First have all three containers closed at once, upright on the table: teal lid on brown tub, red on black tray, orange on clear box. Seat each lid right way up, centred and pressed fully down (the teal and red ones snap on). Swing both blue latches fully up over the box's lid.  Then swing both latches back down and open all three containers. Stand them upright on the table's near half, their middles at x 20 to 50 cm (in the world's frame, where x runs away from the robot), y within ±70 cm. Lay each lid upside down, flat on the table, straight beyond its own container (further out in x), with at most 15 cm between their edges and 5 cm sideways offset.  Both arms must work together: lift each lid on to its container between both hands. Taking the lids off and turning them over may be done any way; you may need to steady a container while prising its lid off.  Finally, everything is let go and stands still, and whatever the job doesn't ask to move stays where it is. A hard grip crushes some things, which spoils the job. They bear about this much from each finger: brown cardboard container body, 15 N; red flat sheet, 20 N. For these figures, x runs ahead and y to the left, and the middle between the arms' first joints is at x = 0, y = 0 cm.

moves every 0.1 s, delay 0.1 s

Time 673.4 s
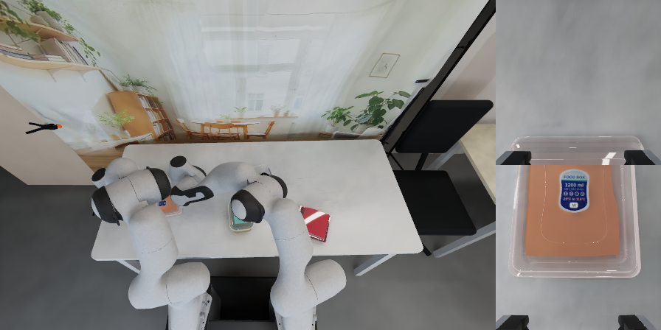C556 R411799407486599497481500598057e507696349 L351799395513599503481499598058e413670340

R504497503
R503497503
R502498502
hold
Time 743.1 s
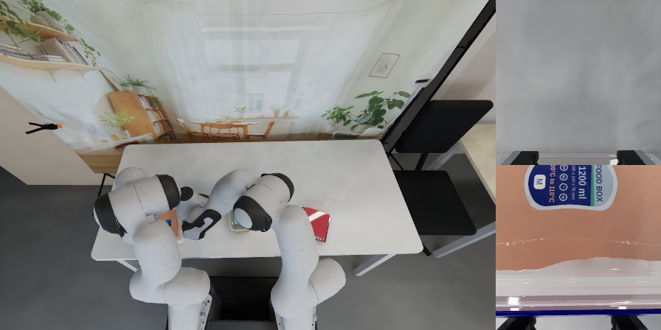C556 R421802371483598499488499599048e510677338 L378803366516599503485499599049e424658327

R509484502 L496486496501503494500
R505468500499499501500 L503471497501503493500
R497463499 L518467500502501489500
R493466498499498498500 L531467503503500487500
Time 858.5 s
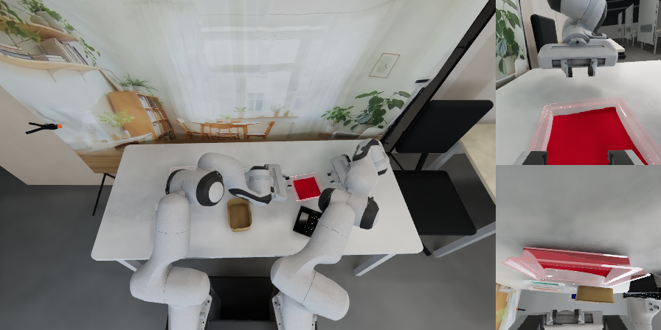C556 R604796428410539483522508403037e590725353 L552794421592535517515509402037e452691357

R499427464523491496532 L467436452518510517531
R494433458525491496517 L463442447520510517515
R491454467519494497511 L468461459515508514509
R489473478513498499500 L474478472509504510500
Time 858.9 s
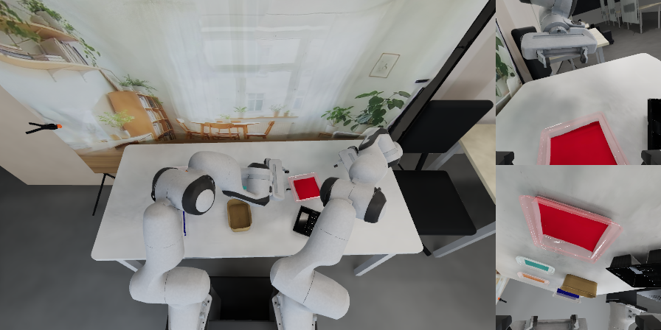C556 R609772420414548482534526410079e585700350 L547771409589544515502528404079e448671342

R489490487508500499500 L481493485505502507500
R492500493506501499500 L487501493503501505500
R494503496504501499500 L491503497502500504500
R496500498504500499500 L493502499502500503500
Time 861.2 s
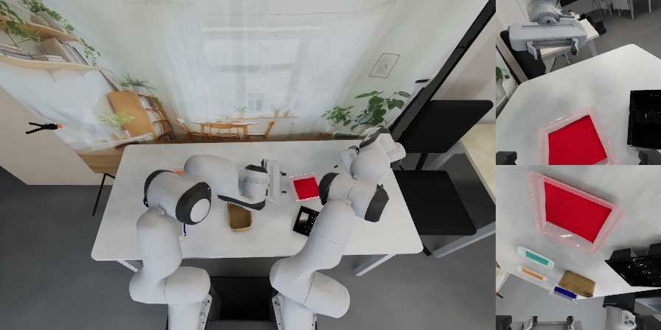C556 R606768415415550485535533413079e581688346 L542767404586549515497533406076e447664334

L498499500
L498499499
hold
hold
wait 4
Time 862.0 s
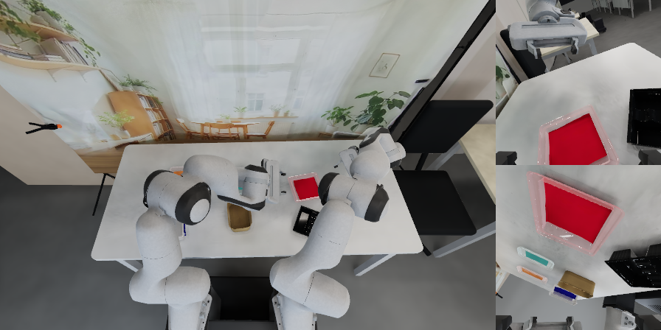C556 R606768415415551485535534413079e581688346 L542767404586549515497534406076e447663334

hold
hold
hold
hold
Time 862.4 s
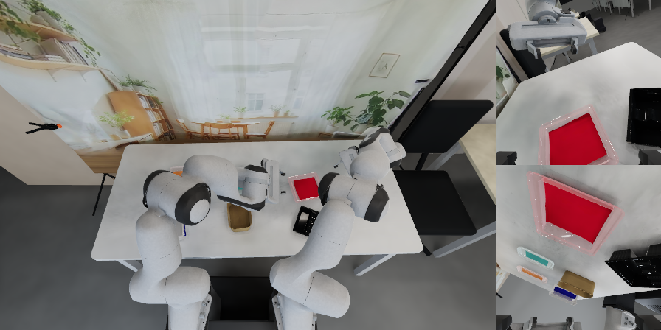C556 R606768415415551485535534413079e581688346 L541767404585550515497534406076e447663334

hold
hold
hold
hold
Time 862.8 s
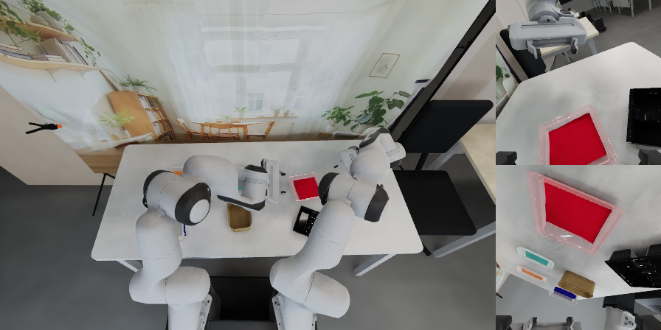C556 R606768415415551485535534413079e581688346 L541767404585550515497534406076e447663334

done
